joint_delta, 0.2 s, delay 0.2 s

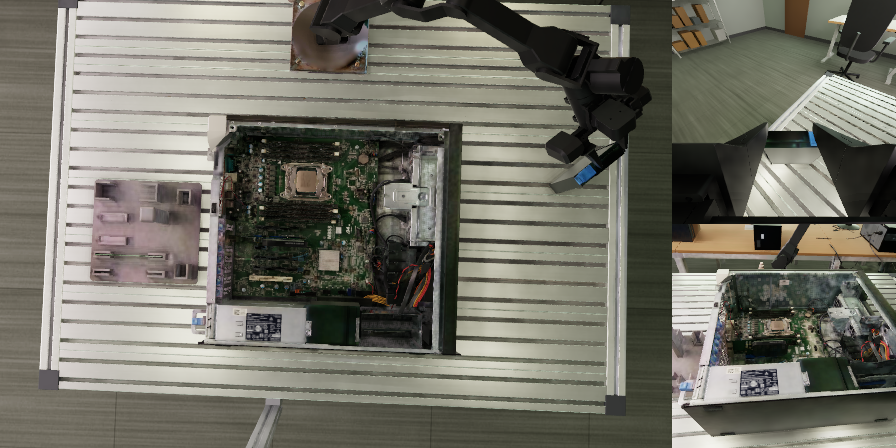R joints 64 116 95 -15 24 17, 315 478 193, 69 48 -54, 56 -83 -1, 51. Camera 467 -20 1399, -5 0 -100, 6 100 0

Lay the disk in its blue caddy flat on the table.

R466538626313447506501
